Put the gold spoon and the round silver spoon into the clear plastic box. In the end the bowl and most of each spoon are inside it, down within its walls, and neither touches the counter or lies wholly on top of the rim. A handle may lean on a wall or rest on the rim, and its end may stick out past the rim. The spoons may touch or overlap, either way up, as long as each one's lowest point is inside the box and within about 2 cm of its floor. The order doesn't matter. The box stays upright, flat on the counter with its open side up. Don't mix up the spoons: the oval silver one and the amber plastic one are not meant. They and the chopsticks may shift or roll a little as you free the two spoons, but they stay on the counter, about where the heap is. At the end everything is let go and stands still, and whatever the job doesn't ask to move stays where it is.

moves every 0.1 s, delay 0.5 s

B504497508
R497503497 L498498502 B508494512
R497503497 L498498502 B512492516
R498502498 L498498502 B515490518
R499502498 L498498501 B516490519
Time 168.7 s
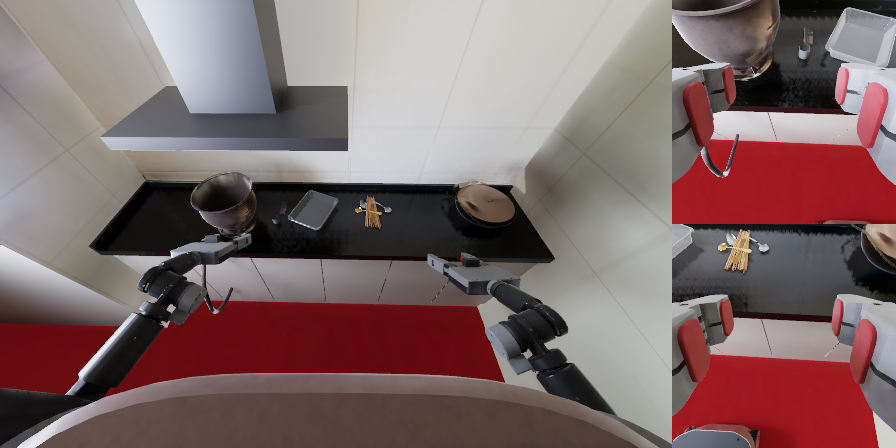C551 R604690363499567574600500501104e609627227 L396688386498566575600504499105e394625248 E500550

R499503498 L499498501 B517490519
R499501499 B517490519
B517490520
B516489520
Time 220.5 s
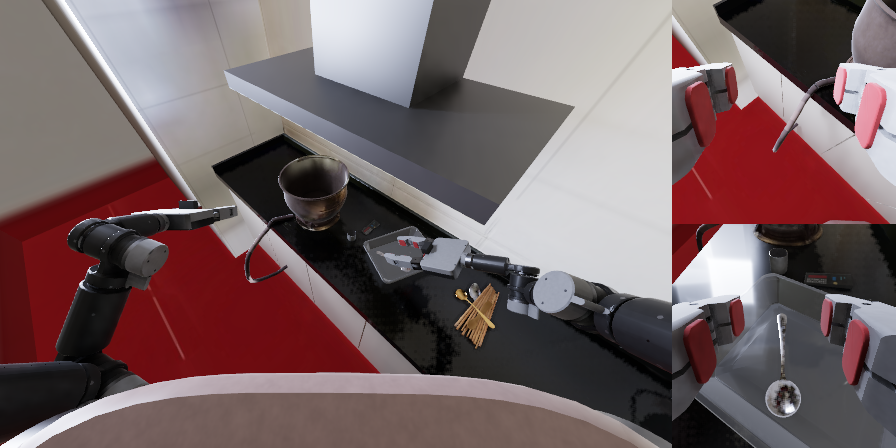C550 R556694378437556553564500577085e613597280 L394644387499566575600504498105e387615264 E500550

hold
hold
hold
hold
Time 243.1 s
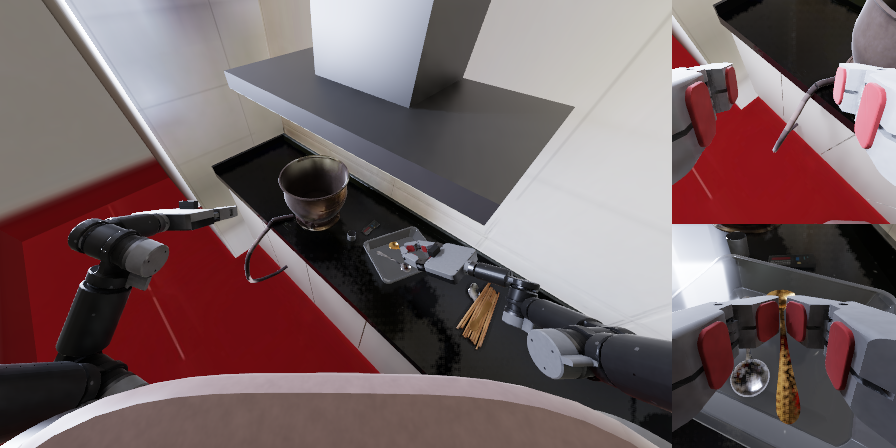C550 R568701383447555564577499564011e612608270 L394644387499566575600504498105e388616264 E500550

R499507500
R500505500 L500498501
hold
R500501499500500500517
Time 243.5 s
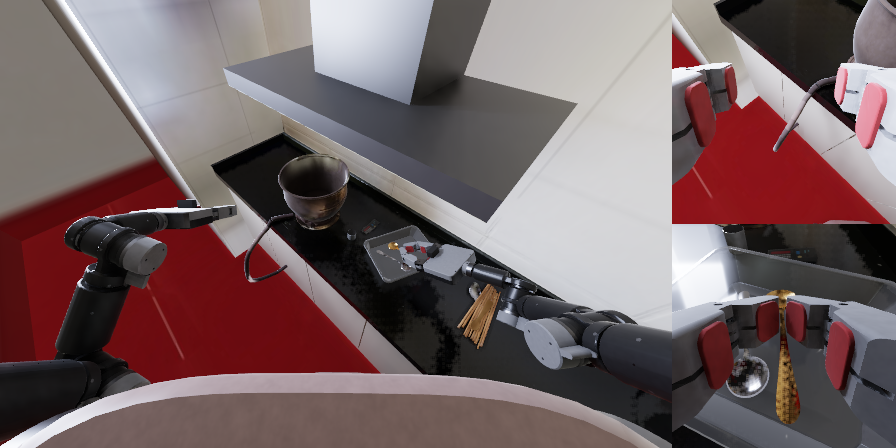C550 R568702385446555564577499564011e612604276 L394642387498566575600504499105e389615265 E500550

R500502500500500500517
R500501500500500500505
hold
R500498500
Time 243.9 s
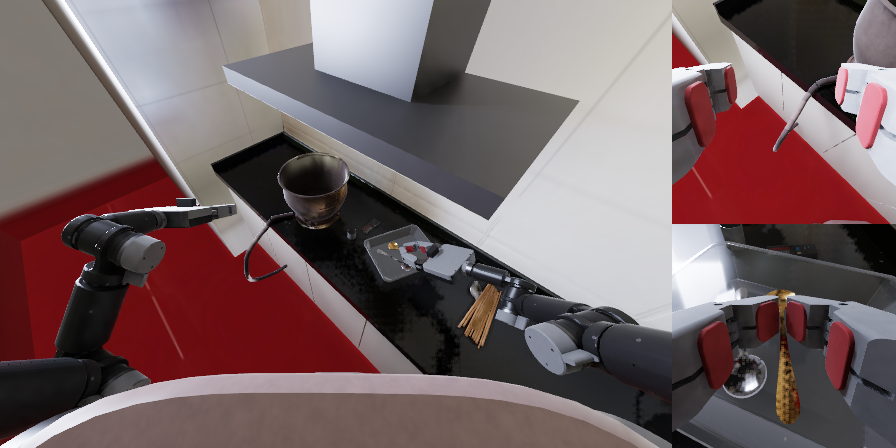C550 R572703382447555565577499564011e614604274 L398642385499566575600504498104e391615264 E500550

R500496500
R501492501
R501488501e519519469
R500486500e525524464 Le500501502
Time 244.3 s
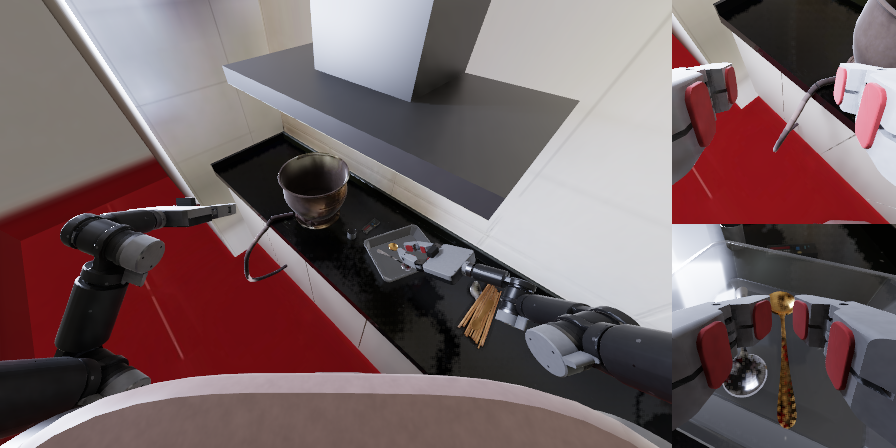C550 R572704382447555565577499564026e614604274 L397642385499566575600504498106e391615264 E500550

R496490493e520516474
R497489496500499500540 L501502500
R499489499500500500540
R499490498500500500531
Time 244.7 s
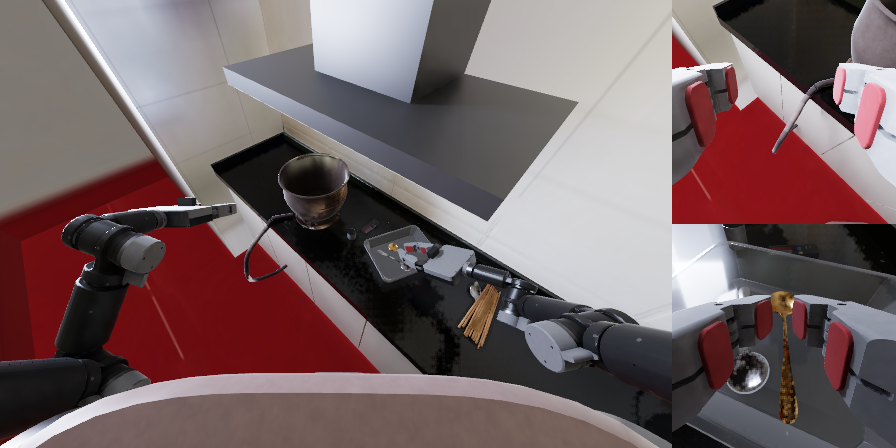C550 R569699387447554565577500564028e614605274 L394641386498566575600504499106e389614266 E500550

R499490498500499500519
R499489498500500501507
R498488499
R498490498
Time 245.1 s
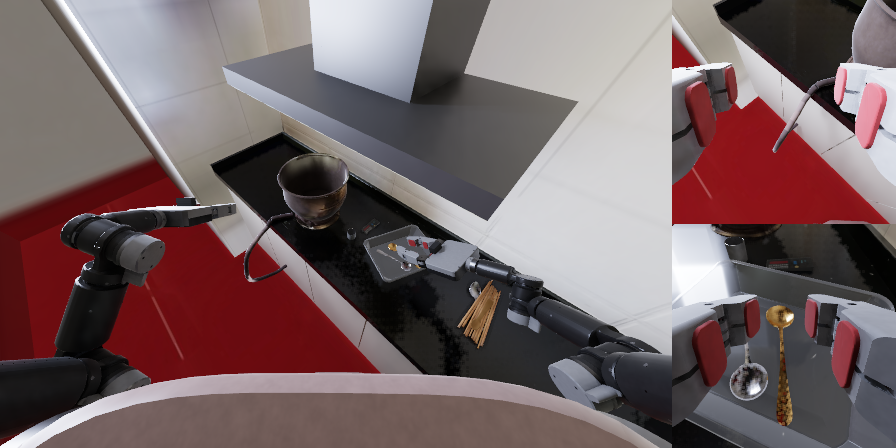C550 R572696382447554565577499563059e623610262 L398642385499566575600504498105e391615264 E500550

R498489498
R498489498
R498489498
R498495498
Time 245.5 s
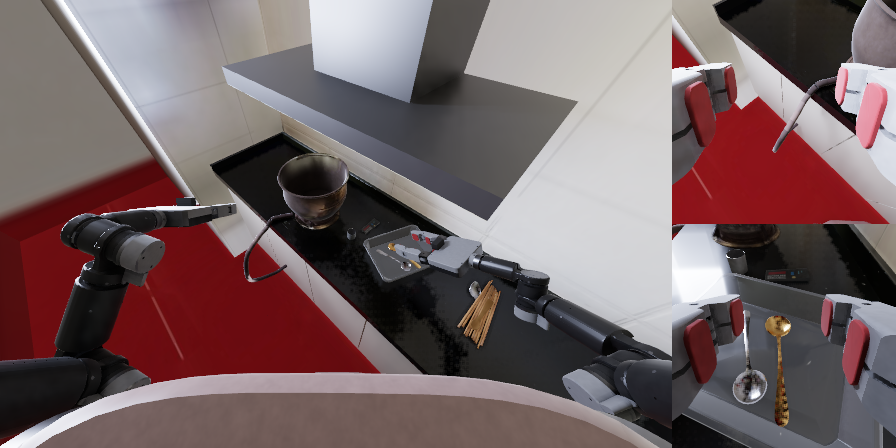C550 R572691382447554566578499563085e627610260 L398642385499566575600504498105e391615264 E500550

R498500498
R497501498
R497501498
R497501498
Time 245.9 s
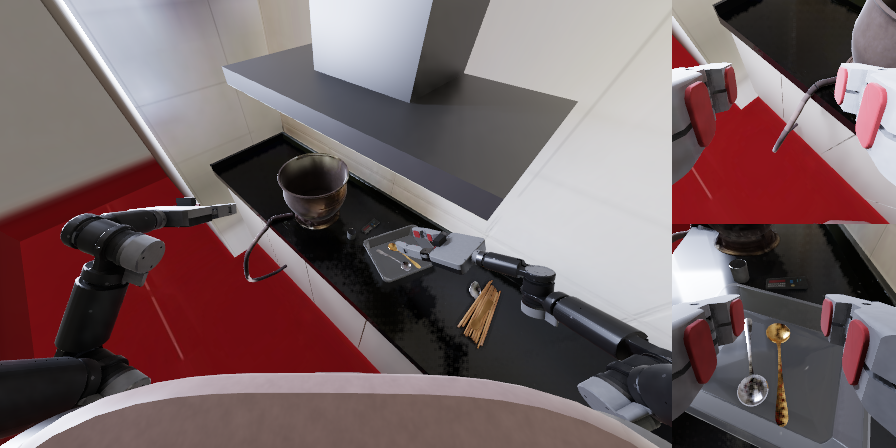C550 R572685382447554566578499563085e631609258 L398642385499566575600504498106e391615264 E500550

hold
hold
hold
hold
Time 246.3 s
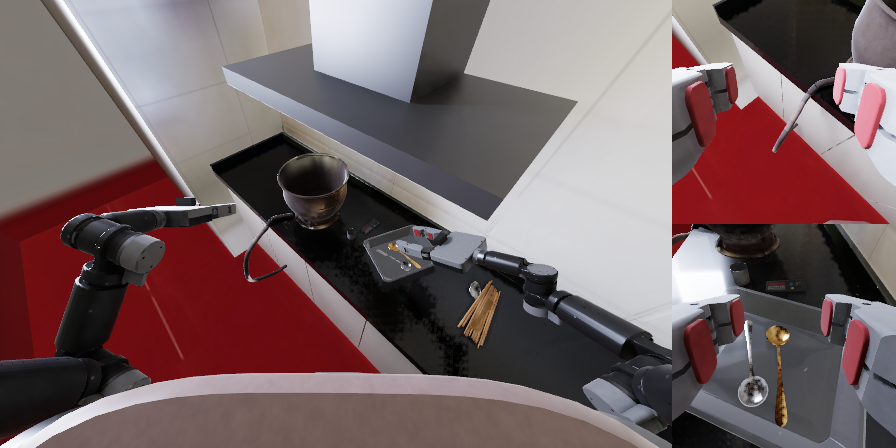C550 R572684382447554566577499563085e632609258 L398642385499566575600504498105e391615264 E500550

hold
hold
hold
hold
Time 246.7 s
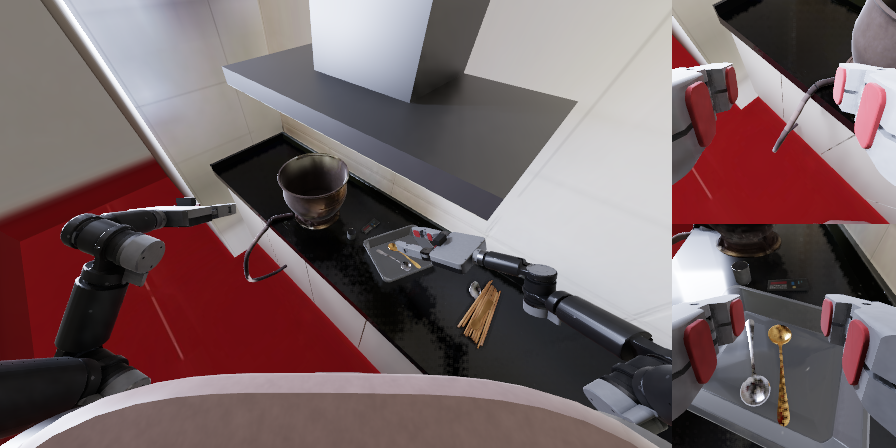C550 R572685382447554565577499563085e632609258 L398642385499566575600504498106e391615264 E500550

hold
hold
hold
hold
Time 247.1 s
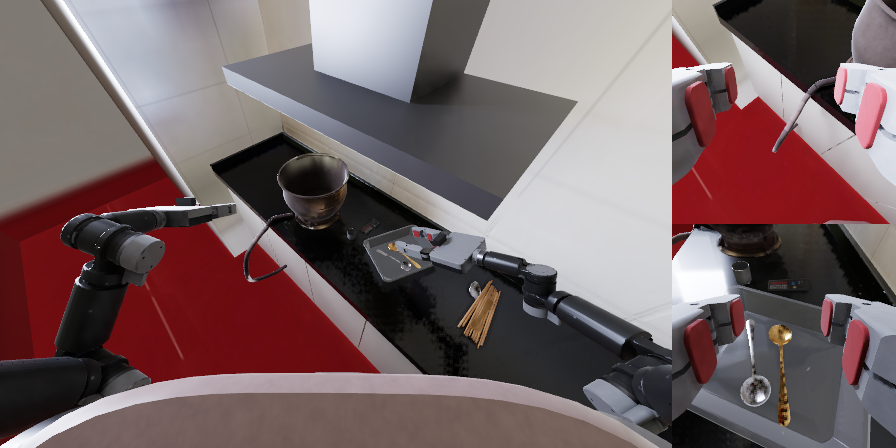C550 R572685382447554565577499563085e632609258 L398642385499566575600504498105e391615264 E500550

hold
hold
hold
hold
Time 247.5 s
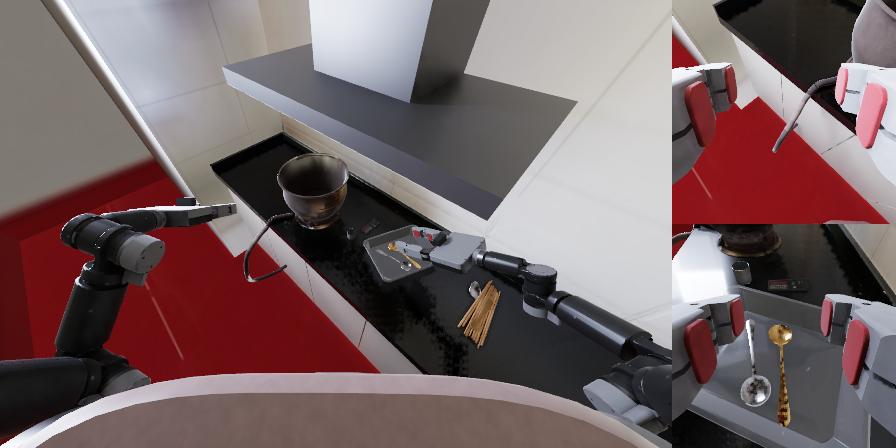C550 R572685382447554565577499563085e632609258 L398642385499566575600504498105e391615264 E500550

hold
hold
hold
hold
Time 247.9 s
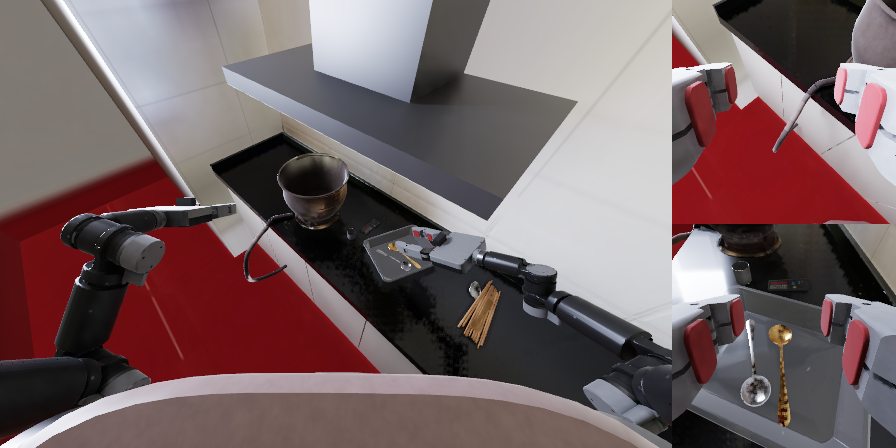C550 R572685382447554565577499563085e632609258 L398642385499566575600504498106e391615264 E500550

hold
hold
hold
hold
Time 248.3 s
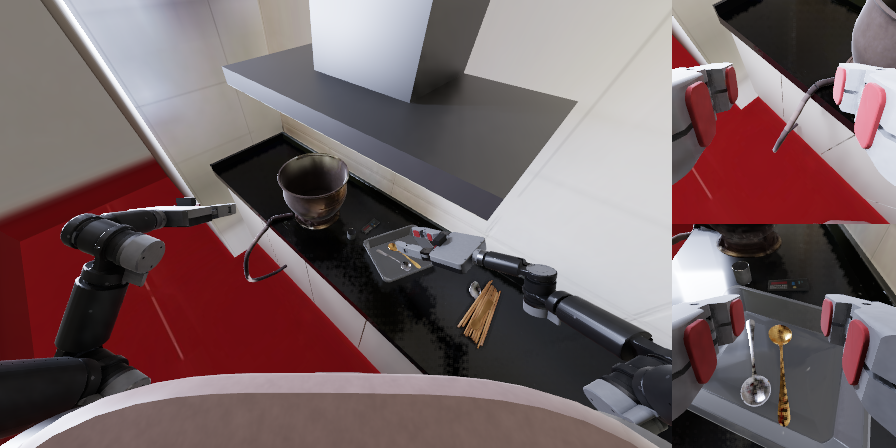C550 R572685382447554565577499563085e632609258 L398642385499566575600504498105e391615264 E500550

hold
hold
hold
hold
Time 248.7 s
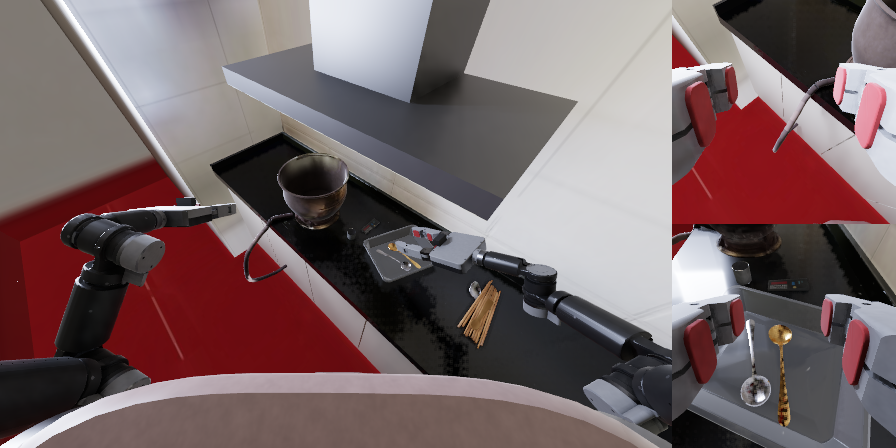C550 R572685382447554565577499563085e632609258 L398642385499566575600504498105e391615264 E500550

done
